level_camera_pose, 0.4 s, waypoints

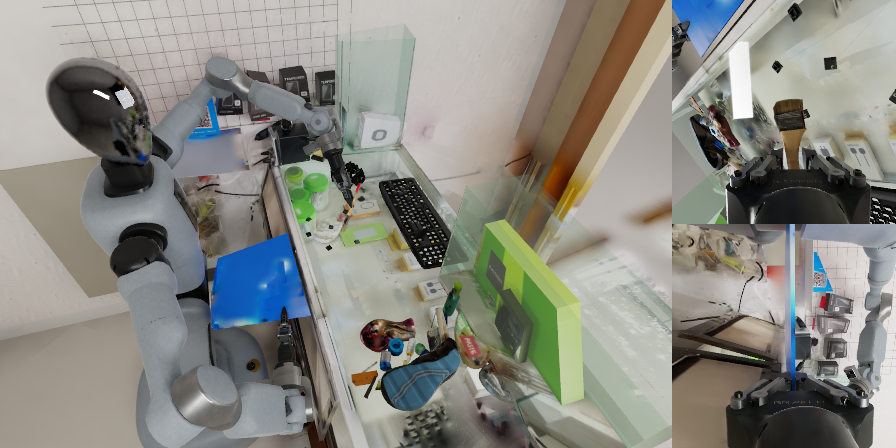R -152 987 636, -14 0 99, 0 -100 0, 4. L 52 862 966, 34 69 -64, 28 58 77, 23. Camera 983, 0 70 71, 100 0 0
R462747409486500599500400500004 L513715491534569436528558577023

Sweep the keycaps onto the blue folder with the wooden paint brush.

R463747409487500599500400500000 L509712500523576439574527562000
